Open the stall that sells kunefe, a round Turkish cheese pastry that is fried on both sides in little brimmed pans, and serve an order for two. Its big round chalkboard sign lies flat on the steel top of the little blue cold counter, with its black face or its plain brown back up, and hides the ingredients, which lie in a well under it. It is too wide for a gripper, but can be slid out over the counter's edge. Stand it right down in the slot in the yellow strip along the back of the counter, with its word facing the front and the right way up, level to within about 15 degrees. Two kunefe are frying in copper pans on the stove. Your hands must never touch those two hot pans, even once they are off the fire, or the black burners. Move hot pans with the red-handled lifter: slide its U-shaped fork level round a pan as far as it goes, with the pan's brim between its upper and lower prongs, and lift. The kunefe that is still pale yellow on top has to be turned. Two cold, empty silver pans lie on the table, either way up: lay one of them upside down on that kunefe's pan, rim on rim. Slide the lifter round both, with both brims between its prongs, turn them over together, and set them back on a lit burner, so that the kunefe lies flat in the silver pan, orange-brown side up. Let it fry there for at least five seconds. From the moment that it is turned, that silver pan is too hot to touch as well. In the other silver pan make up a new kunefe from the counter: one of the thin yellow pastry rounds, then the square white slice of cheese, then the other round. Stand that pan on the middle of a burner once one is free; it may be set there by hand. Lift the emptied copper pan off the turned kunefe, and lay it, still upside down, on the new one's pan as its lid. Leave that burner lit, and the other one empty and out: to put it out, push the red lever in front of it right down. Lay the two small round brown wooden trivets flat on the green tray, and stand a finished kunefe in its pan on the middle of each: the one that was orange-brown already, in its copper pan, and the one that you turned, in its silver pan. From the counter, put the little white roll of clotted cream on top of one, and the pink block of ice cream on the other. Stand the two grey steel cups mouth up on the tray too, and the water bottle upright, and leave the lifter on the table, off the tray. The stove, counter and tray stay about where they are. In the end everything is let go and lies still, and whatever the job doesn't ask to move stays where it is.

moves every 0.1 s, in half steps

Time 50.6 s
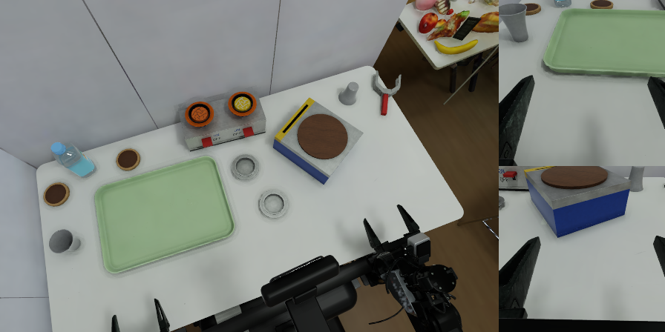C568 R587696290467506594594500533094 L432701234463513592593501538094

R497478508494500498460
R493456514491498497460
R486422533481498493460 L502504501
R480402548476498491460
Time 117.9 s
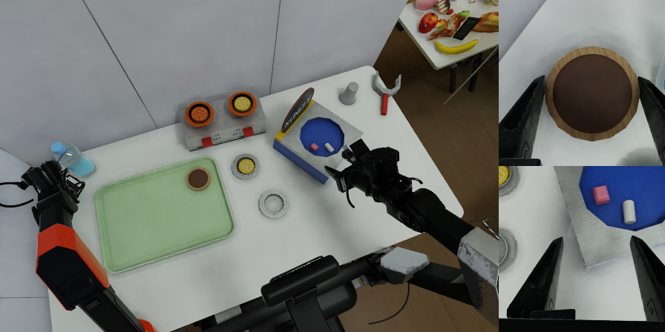C568 R559690323460565565585500552054 L364717312449578536558501582074

L634460484503544503490
L644460479503546503490
L646464481506546502490
L644472479506546502490
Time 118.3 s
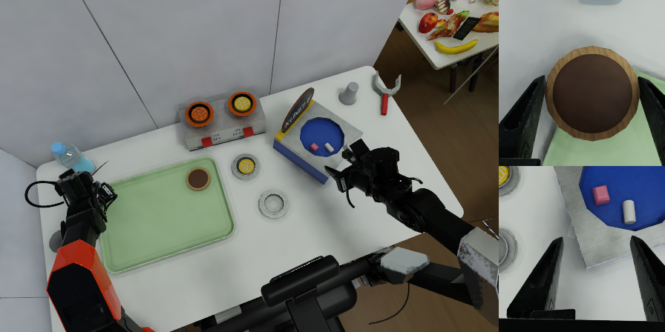C568 R559690323460565565585500552054 L391714309462578550580501560074

L644480479504546501490
L646484480504548501490
L646486480504548500490
L644492479504548500490
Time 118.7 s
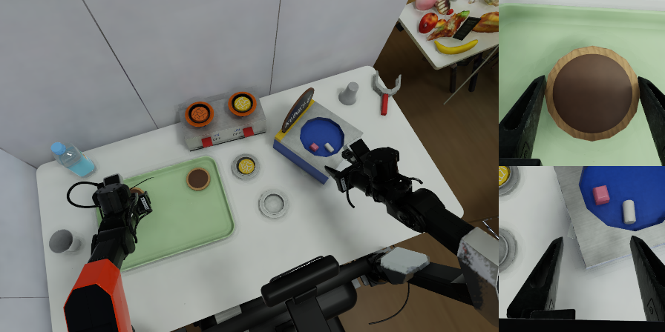C568 R559690323460565565585500552054 L419713306480578560595500532074

L644496479504548501490
L644502479504548501490
L644504479503548499490
L642508478503548499490
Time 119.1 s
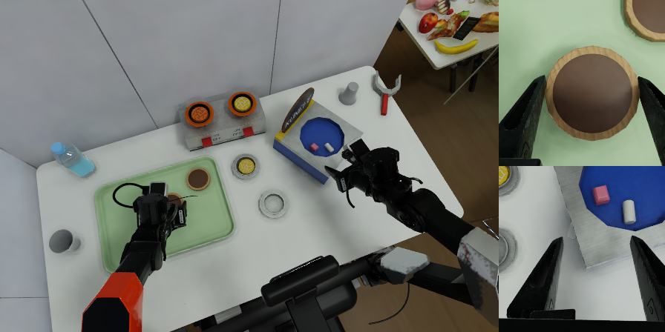C568 R559690323460565565585500552054 L447715302500577563600500500074

L640512479503546499490
L615512483502538501490
L593512485502532501490
L554524492502520501490
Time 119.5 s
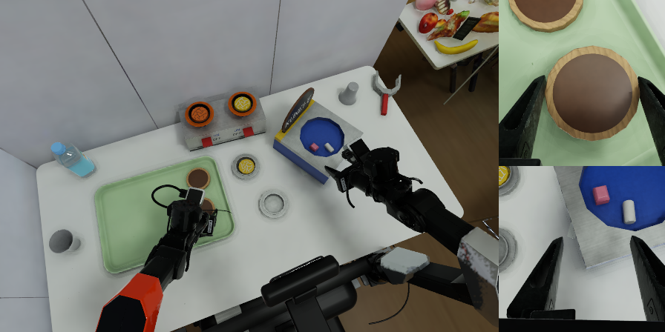C568 R559690323460565565585500552054 L468717299515576563597500477074

L527538497500510500490
L507536498
L503526497
L503510499
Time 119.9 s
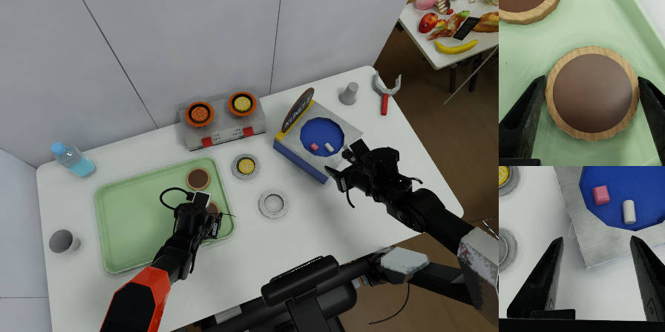C568 R559690323460565565585500552054 L469723298516577562597500474074

hold
hold
hold
L502500501502500501514
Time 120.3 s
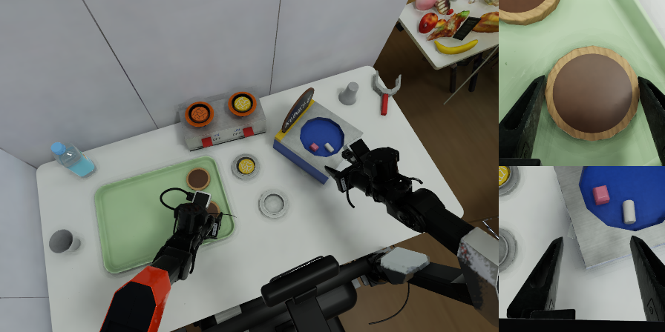C568 R559690323460565565585500552054 L469723298517576562597500474075

L502500501500500500512
L502500501500500500510
hold
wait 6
L499484497
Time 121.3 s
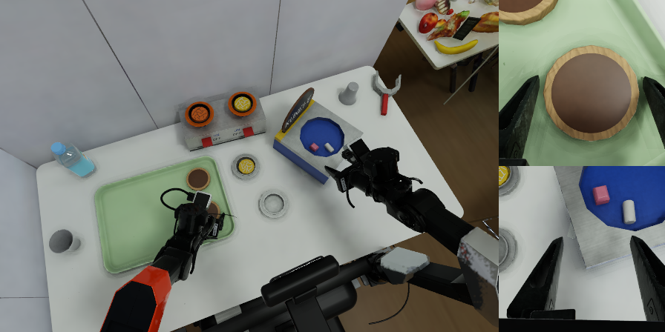C568 R559690323460565565585500552054 L470724298516577562597500474085

L498468493
L505442491
L513420494504504500500
L554430499503512499500
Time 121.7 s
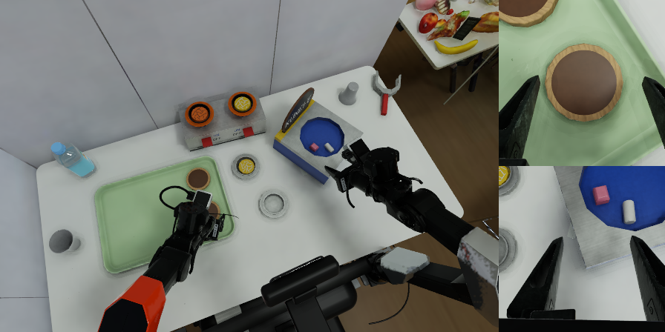C568 R559690323460565565585500552054 L472715296517578560596501472085

L587450502501516498500
L625466504498524499500
L640478503495528502500
L652480503492530504500
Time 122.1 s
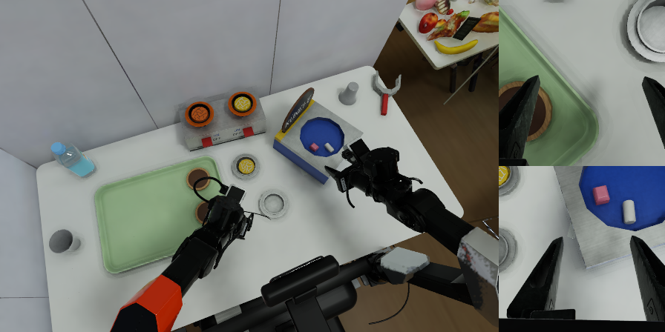C568 R559690323460565565585500552054 L495707296526579556590501457085

L652480503492528504500
L641484505495526502500
L628488505495524502500
L589506507495516502500
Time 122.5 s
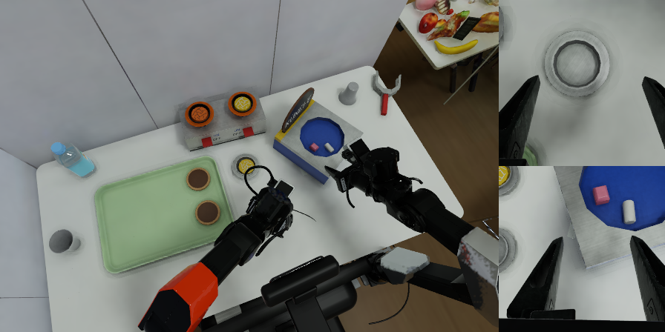C568 R559690323460565565585500552054 L521703297534581548582500443085

L557520506497510501500
L522526504
L508522503
L504510501
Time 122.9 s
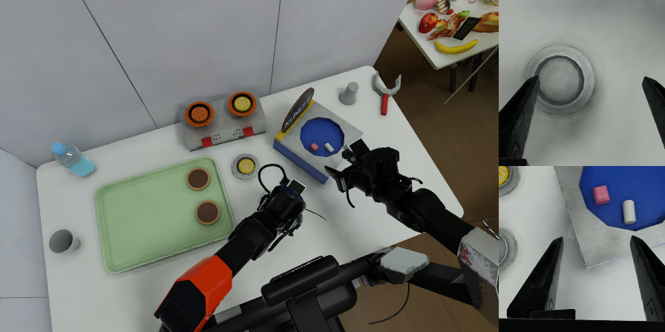C568 R559690323460565565585500552054 L525707298534582547581501441085

hold
hold
hold
L500504500498500499460
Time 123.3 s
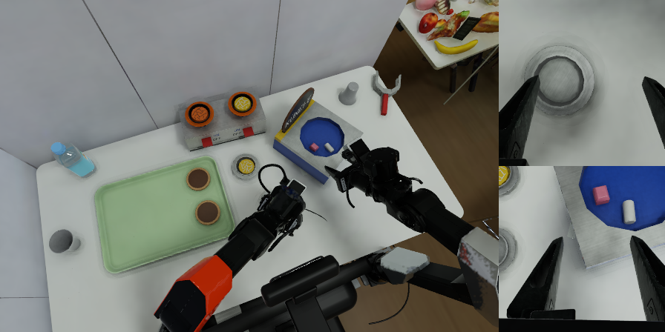C568 R559690323460565565585500552054 L525707298534582547580500441079

L500510500498500499460
L499522502500500500464
L499532502499500502483
L500538500497500501494
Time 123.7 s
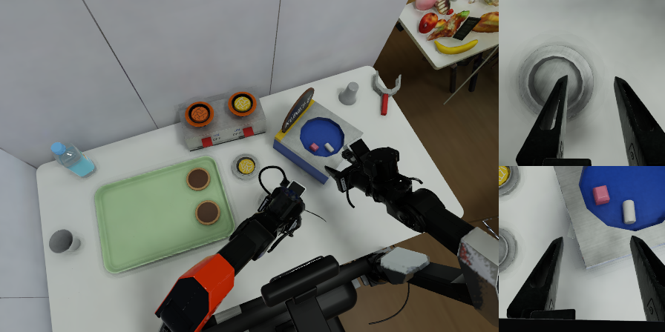C568 R559690323460565565585500552054 L526710298534582546580500440037

L501538503
L501538503
L501536503
L499536504
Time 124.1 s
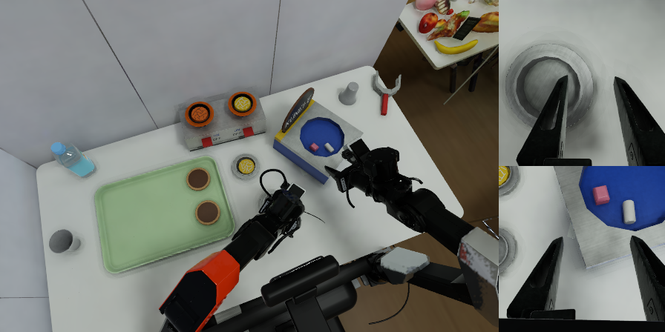C568 R559690323460565565585500552054 L527717298535582546580500440036

L499538504
L499536504
L500532504
L499520504
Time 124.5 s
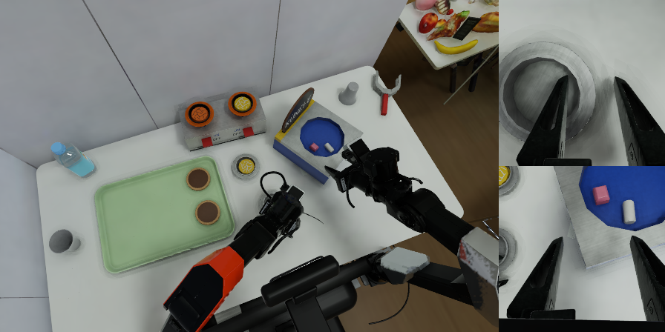C568 R559690323460565565585500552054 L527722299534582546580500440036

L497510501
hold
hold
hold
hold
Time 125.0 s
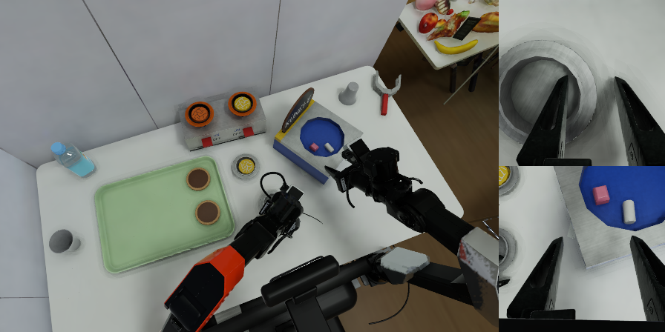C568 R559690323460565565585500552054 L527723299534582546580500440036

L499498502500500500463
L499498502500500500463
L499500502500500500478
L500500500500500500487
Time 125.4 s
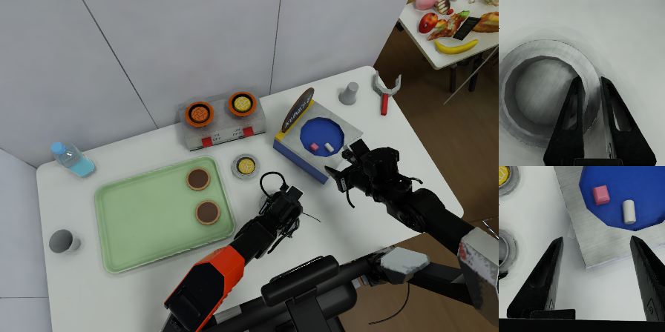C568 R559690323460565565585500552054 L527723299534582546580500440014

L500500500500500500487
L500500500500500500487
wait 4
R488496498498504510533 L499484502
R475494493497508520533 L499470502
R451486484495514537520 L496438516492492486490
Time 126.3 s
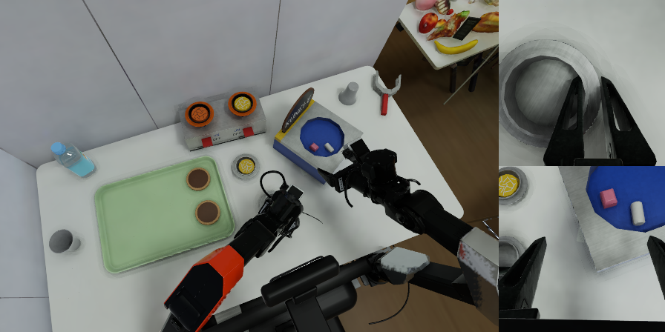C568 R555689322457562566588511547085 L527722299534584543580498440014

R432480477494518551500 L495412530484482473490
R422478473494518555500 L483396551477470459490
R421480471494520555500 L479400556471468453490
R419480470492520555500 L463414553466466453490
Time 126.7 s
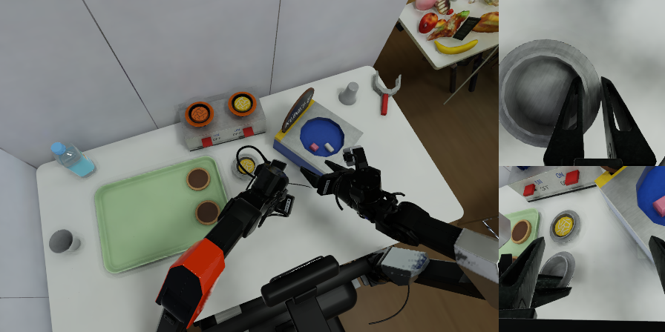C568 R541683318447544572582548531086 L524703306550579535584464460014

R417484469492518557500 L455422545466464453490
R417488471492518555500 L442432530464464454490
R417490471491518554500 L433432520466466453490
R416492473491518554500 L424432515466466453490
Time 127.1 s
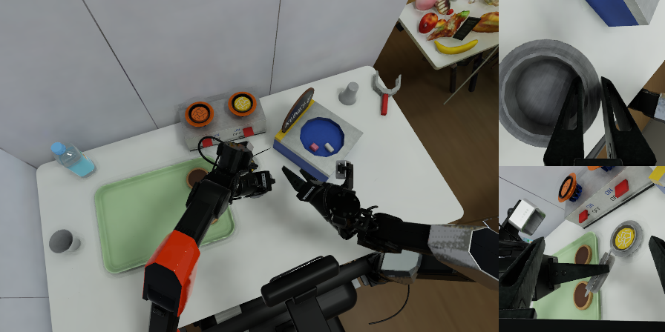C568 R526678313444524579558580516086 L513692312567569528573431494014

R416490473491518554500 L421422511469466452490
R415492471491520554500 L422424509468466454490
R414492472491520554500 L422428509467466456490
R416490473492518550500 L436428517468466454490
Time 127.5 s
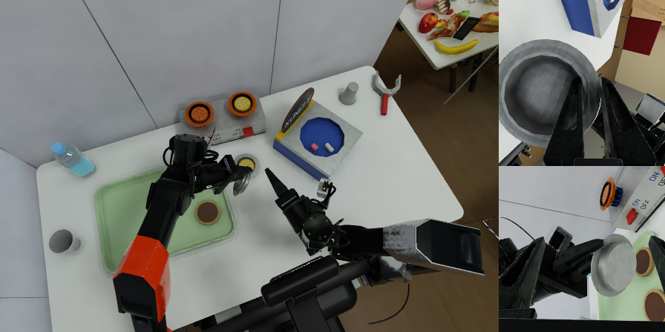C568 R512674308451508587523597504086 L498679314580551530544415529014

R422490475493518547500 L450430526468466454490
R440494482496512535500 L479436535471470457490
R457500488497506520500 L501444543474474461490
R481502495498504510500 L513462535483484472490
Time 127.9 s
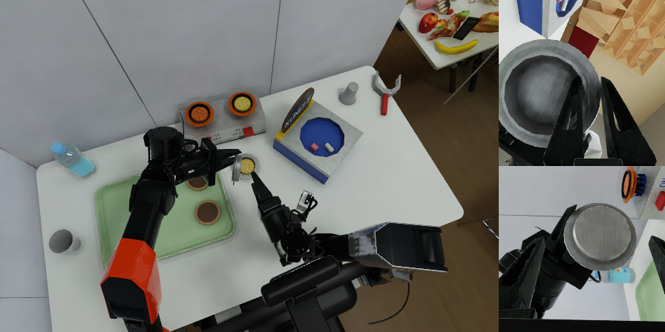C568 R503673305458501591503600500086 L494667321585534539510416553014

R491498497 L512478524491490484490
R496502499 L508492512496496494490
L506496502
hold
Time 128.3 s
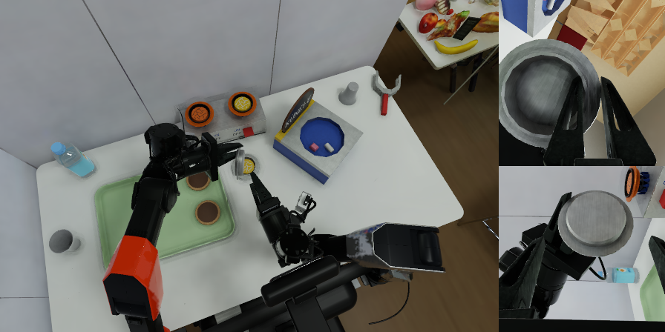C568 R502672305458500591501600500086 L495666323586531540504417556014

hold
hold
hold
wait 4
R493500512
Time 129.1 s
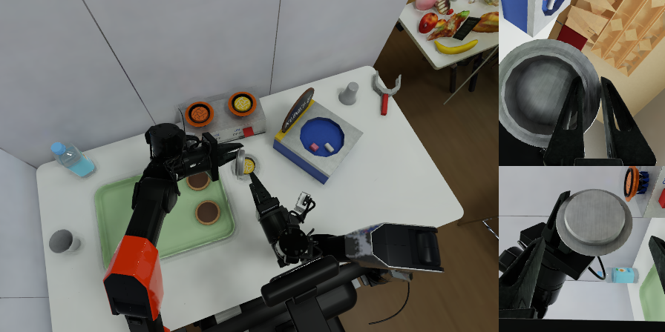C568 R501672305458500591501600500086 L495666323586531540504417556014

R489500524501502498500
R479502550
R471504566501504496500
R478504558
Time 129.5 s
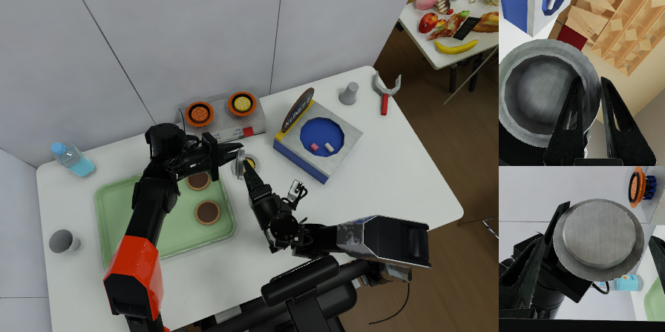C568 R497672314459500591501600501086 L495666323586531540504417556014

R485506539
R493502519
R498502510
hold
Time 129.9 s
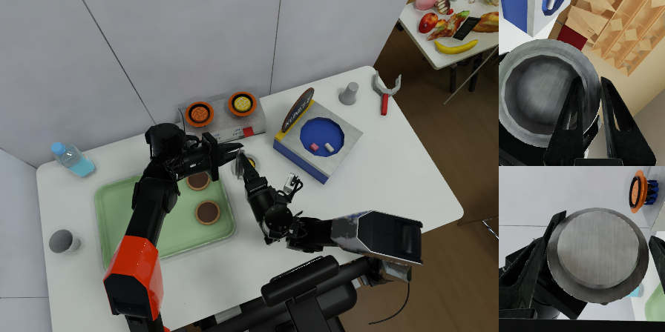C568 R496672317460500592501600501086 L495665323586531540504417556014

hold
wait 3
R500502500498500499460
R500500500500500500460
R500498500500500500460
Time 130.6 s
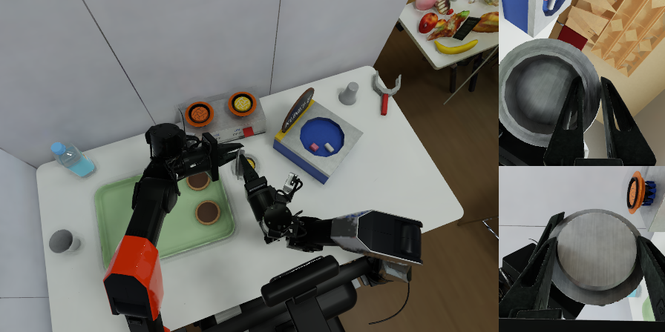C568 R496673318460501592502600500064 L495666323586532540504417556014

R500498500500500500460
R500498500500500500460
R500498500499500502460
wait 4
L500500500500500500517
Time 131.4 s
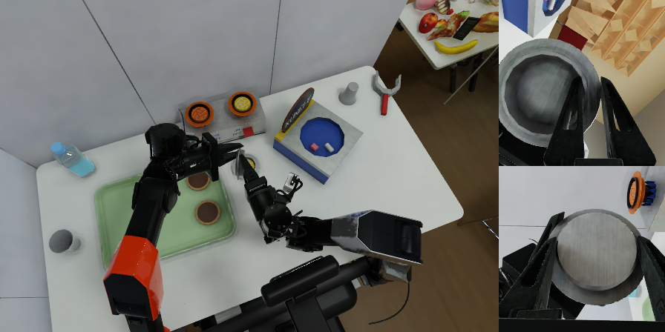C568 R496673318460501592502600500064 L495666323586532540504417556014

L502500501500500500517
L502500501500500500514
hold
hold
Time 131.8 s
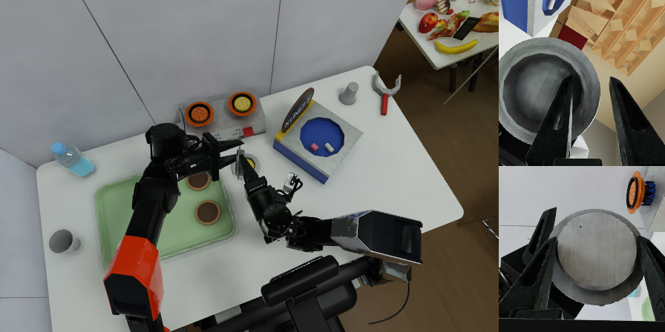C568 R496673318460501592502600500064 L495665323586532540504417556029

hold
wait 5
L484494492500500500540
L469486486500500500540
R500504513504496489490 L436478472500498504537
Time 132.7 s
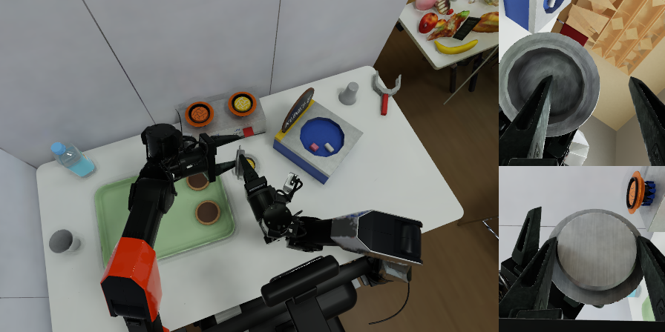C568 R496673318459501591503600501064 L492665321586532539505417556067

R501508526508492479490 L411472458502496507517
R504514553512486462490 L391494449505488527507
R504518570517482449490 L383522442508484548500
R510516583518482445490 L379540434508482558500
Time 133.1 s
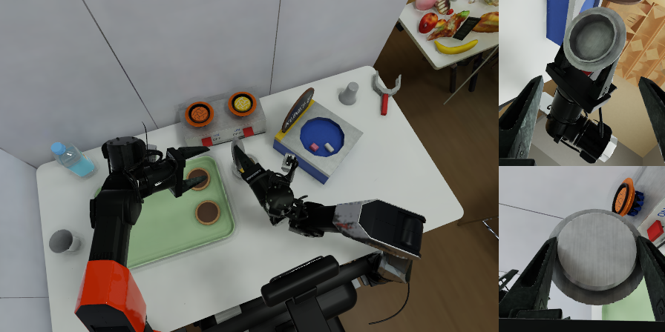C568 R495676328448506585531594512064 L471667312573550547522418553079

R507510584518480447490 L376546433507480560500
R507512584518480447490 L377550429507480560500
R505512583518480445490 L378550427509480563500
R503518584519480443490 L378550427509480563500
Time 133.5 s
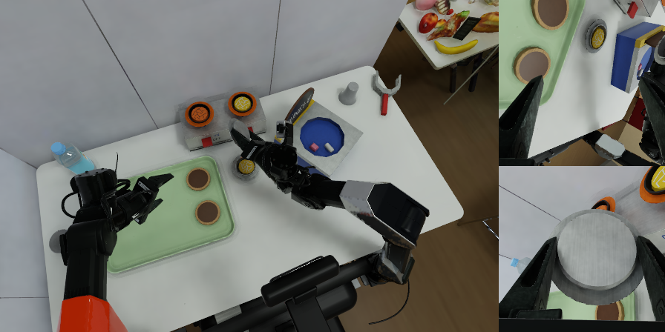C568 R495679343439517577561572532064 L446679300538572558550431553079

R503520584518480445490 L380550428511480562500
R502520586518480445490 L378552427511480562500
R502520586516478444490 L378554425511480562500
R502518586518478445490 L380552428511480562500
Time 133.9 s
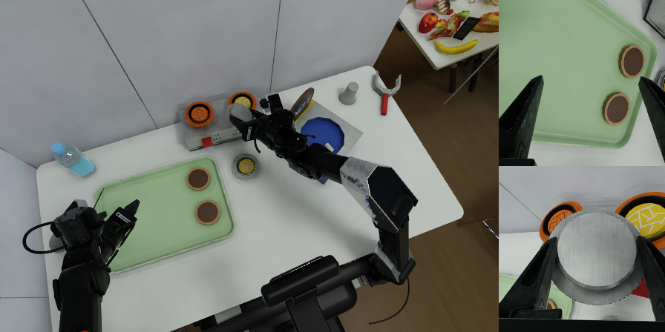C568 R496683359437533570577538552064 L421689288496575566569454556079

R502518586518480445490 L380554428509478563500
R500520581517482449490 L380554428509478563500
R498520574516482452490 L380556426509480561500
R499532549509488471490 L386556428508480558500
